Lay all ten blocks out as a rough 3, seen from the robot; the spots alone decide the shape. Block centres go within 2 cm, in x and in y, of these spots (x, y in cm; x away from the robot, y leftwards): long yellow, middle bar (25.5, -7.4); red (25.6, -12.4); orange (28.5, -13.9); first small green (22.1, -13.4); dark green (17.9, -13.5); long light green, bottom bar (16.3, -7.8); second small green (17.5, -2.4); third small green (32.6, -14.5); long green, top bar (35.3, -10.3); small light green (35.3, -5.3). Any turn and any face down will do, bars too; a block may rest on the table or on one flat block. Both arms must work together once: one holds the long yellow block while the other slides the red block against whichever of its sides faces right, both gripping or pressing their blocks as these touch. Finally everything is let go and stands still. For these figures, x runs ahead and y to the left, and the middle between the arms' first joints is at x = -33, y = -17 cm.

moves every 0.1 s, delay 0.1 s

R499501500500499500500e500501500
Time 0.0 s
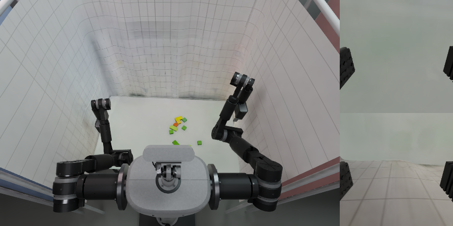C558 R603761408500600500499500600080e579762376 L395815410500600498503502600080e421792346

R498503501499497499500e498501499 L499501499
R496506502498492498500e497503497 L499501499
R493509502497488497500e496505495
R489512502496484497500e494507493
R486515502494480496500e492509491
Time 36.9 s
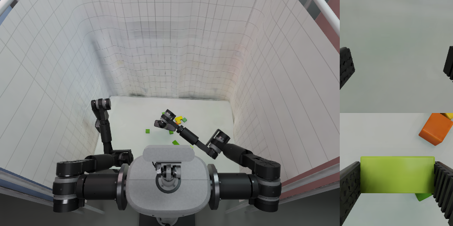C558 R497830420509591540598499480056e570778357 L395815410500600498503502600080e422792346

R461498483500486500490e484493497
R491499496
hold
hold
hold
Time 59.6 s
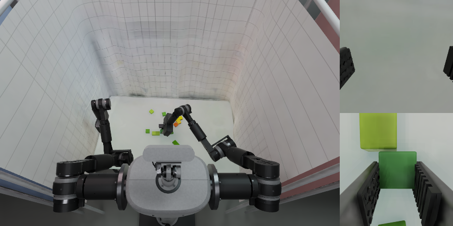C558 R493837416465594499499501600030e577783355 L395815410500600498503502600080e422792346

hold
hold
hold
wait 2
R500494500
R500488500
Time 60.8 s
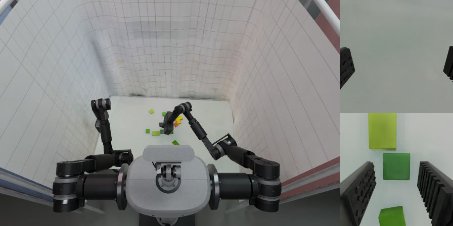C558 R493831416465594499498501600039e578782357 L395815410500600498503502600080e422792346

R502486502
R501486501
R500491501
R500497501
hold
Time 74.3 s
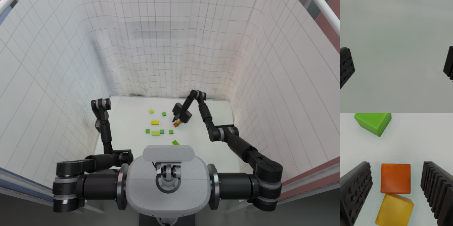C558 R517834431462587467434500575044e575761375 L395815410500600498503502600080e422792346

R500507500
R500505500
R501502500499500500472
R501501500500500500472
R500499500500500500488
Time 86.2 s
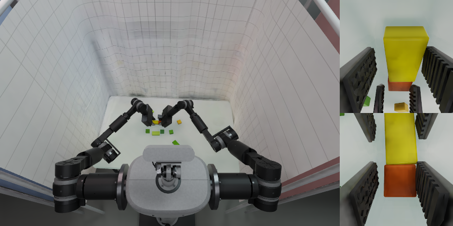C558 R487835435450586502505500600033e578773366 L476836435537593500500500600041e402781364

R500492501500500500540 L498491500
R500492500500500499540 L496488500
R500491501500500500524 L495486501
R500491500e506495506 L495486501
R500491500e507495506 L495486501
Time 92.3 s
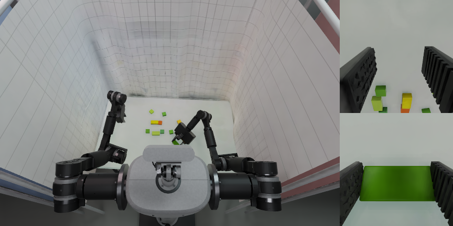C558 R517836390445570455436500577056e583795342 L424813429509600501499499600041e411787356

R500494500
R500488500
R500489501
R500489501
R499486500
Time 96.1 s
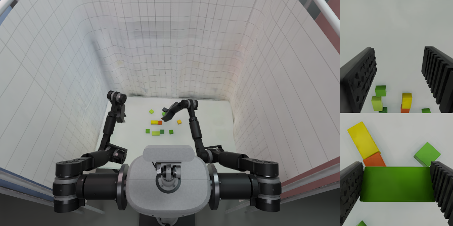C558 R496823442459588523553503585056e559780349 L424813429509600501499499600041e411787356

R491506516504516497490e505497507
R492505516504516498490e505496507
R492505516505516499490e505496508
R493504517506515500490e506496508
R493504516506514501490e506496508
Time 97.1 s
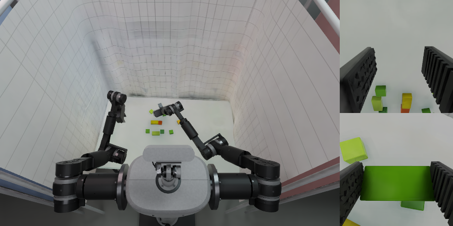C558 R487827459479579558592496539056e564776356 L424813429509600501499499600041e411787356

R497502510506507503490e504496506
R497501509505506503490e504497505
R498501507504504503490e504497504
R499501506504503503490e504499503
R500501505503503502490e503499502
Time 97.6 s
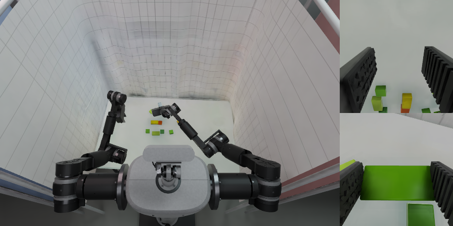C558 R486828463480573566596500529056e566775358 L424813429509600501499499600041e411787356

R500501502e501499502
Re501500501
hold
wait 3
R500506500
R501511500
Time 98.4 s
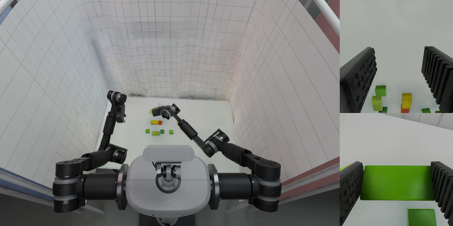C558 R486829464481571567596500527056e566775359 L424813429509600501499499600041e411787356

R501509499
R500506500
R500506500e505496506
R500506500e506496507
R501505501
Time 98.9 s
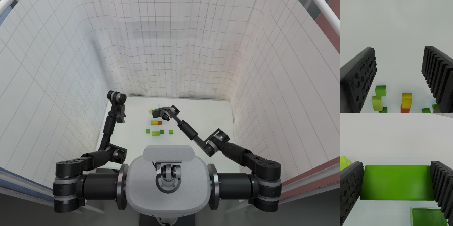C558 R486833464481571567596500527056e567774360 L424813429509600501499499600041e411787356

R501507500
R500509500
R500508500
R500506499
R500503500500500500514e504497504
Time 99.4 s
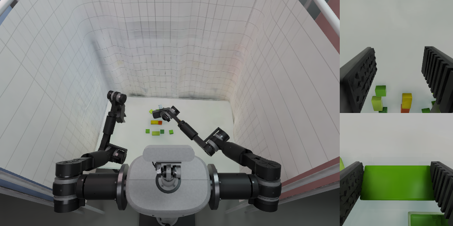C558 R486836464481571568596500528056e567773360 L424813429509600501499499600041e411787356

R500501500500500500508e504497505
hold
hold
hold
hold
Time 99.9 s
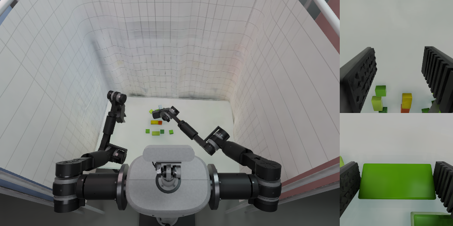C558 R486837464481571568596500528064e567773361 L424813429509600501499499600041e411787356

hold
R500494500
R500488500
R500485500
R500489501
R500489501501500500481
R500487500500500500481
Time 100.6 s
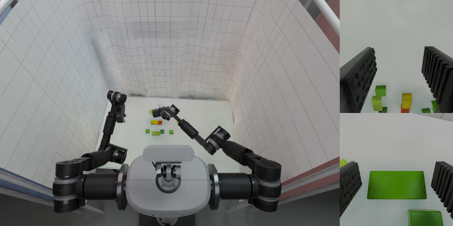C558 R486832464481571568596500527058e569772362 L424813429509600501499499600041e411787356

R499486500500500500492e507494508
R500487501e508493509
R501492502
R500498501
hold
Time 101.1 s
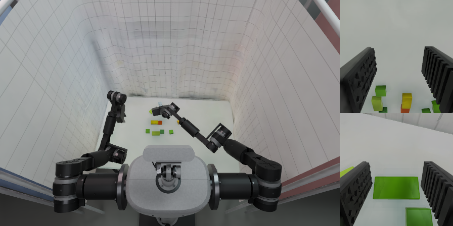C558 R486827464481571568596500527045e571771364 L424813429509600501499499600041e411787356

hold
R501500497e502503498
R504500491497499500500e504510493
R509499485494497500500e505517487
R517502479492497499500e508525480
R526503475492497499500e509530474
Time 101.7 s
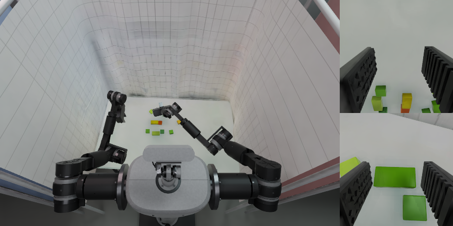C558 R489825460480575563595500531044e572776361 L424813429509600501499499600041e411787356

R535502472492496499500e512533469
R546504471491496499500e513533466
R552505472492496498500e512531465
R554505473493496498500e512527466
R550505474495497498500e511522470
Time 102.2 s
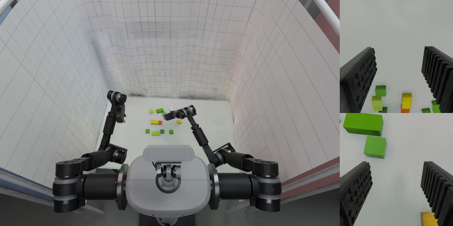C558 R510825446478584550592500540044e578790346 L424813429509600501499499600041e411787356

R541505479497498498500e509517475
R525504486498498499500e505510485
R510503494e502504494
R502501499
hold
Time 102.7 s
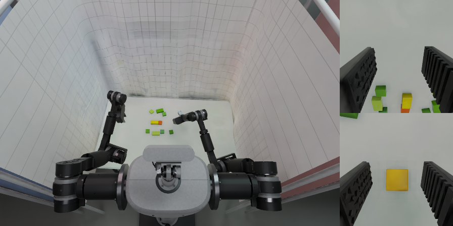C558 R524827439478586545590500543044e581797337 L424813429509600501499499600041e411787356

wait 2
R500506500
R500512500
R501515499
R501510499
R501510499e510501503
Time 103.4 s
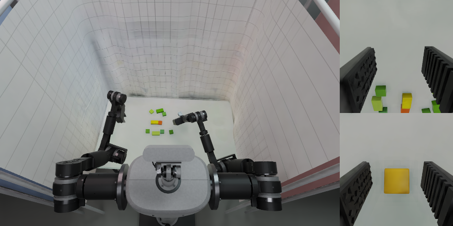C558 R524831439478586546590500543044e582797336 L424813429509600501499499600041e411787356

R500512500e512501503
R502514500
R501508500
R500505500
R500505500
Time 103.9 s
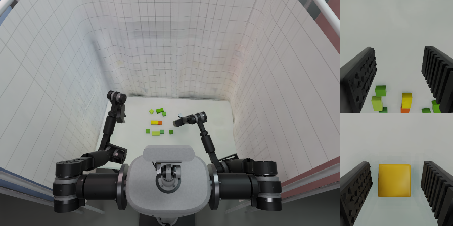C558 R525836439478586546590500543044e585798336 L424813429509600501499499600041e411787356

R500504500500501500472
R500502499500501500472e504499503
R500500499500500500488e505499504
R501500500500499499490
R500500501500500500490
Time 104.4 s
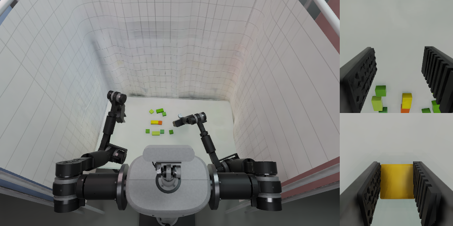C558 R525837439479586546591500542027e586798336 L424813429509600501499499600041e411787356

R500501500500500500491
R500494500
R500488500
R500488501
R500488501
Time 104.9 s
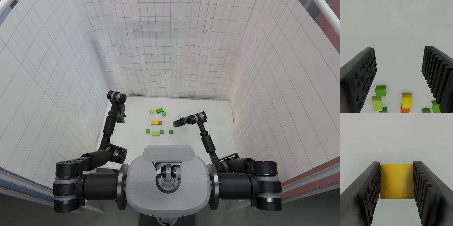C558 R525835438479587545591500542027e586798337 L424813429509600501499499600041e411787356

R499486500
R499484501
R499485501
R500490501e505497508
R500496501e506498506
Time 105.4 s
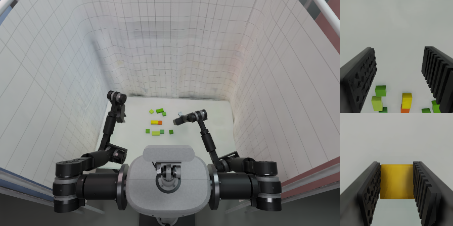C558 R524828438478587545591500542027e586797339 L424813429509600501499499600041e411787356

R501499501
hold
hold
R497500501499501500490e498498503
R489501503498503501490e494494508
R477501505498506502490e489490514
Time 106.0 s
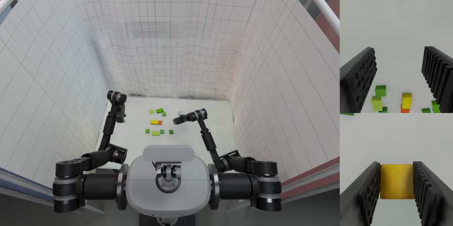C558 R524828439479587545591501541027e586795341 L424813429509600501499499600041e411787356

R468502506497508501490e484485519
R462502507497509501490e480480523
R459500508498510501490e478476524
R461499507499511499490e476473524
R465497507501511498490e476472523
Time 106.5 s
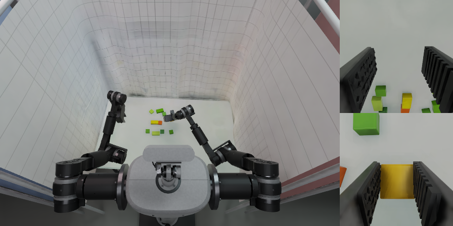C558 R508831441486589543597505523027e577787350 L424813429509600501499499600041e411787356

R469496508502510498490e478471521
R475495508503510498490e480473518
R482495508504509498490e483476515
R488495506503506498490e487481511
R494496505502503498490e492488506
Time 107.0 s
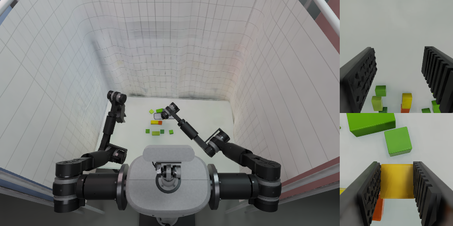C558 R495830445498587548600501502027e567774360 L424813429509600501499499600041e411787356

R497497502e496495502
hold
hold
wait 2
R500505500
R500510500
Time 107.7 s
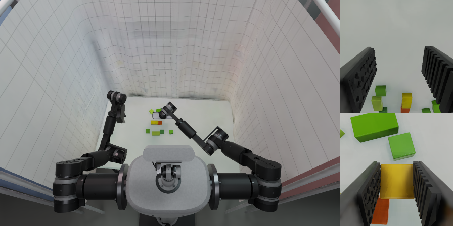C558 R494829446499587550600500502027e565772361 L424813429509600501499499600041e411787356

R500510499
R500507499
R500507499e505496506
R500507500e505495507
R502506503
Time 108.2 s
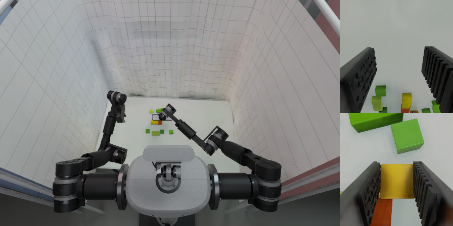C558 R493834445499587549600500502027e566772361 L424813429509600501499499600041e411787356

R501508501
R501508500
R501506499
R500503500500500500514
R500501500500500500508e503497504
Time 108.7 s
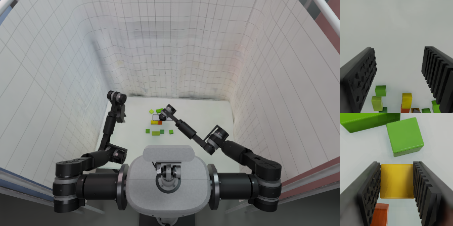C558 R494836446499587550600500502030e566771362 L424813429509600501499499600041e411787356

Re503497504
hold
hold
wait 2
R500494500
R500488500
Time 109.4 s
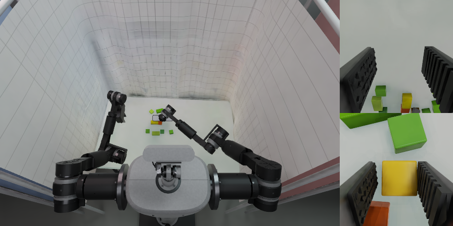C558 R494837445499587549600500502035e567771362 L424813429509600501499499600041e411787356

R499485501
R500489501
R500489501500500500510
R500487500500500500510e505493508
R499485500e506492510
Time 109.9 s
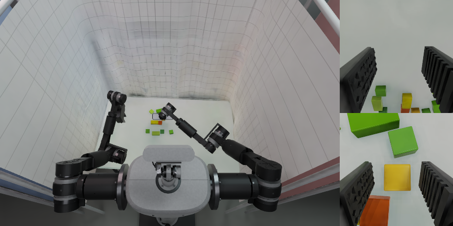C558 R494831445499587549600500501043e567770364 L424813429509600501499499600041e411787356

R501486502
R500492502
R500498501
hold
hold
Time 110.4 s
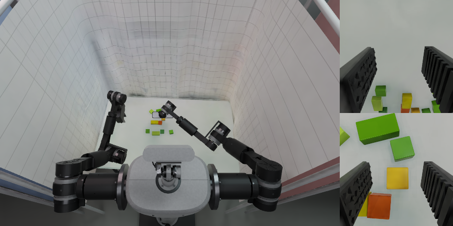C558 R494827446499587550600500502044e569768366 L424813429509600501499499600041e411787356

hold
R499500498e501503498
R499502491500498501500e504511493
R500504481499495501500e508522485
R503506474499493501500e510530478
R507506469499493501500e512535471
R513506466499494501500e513537465
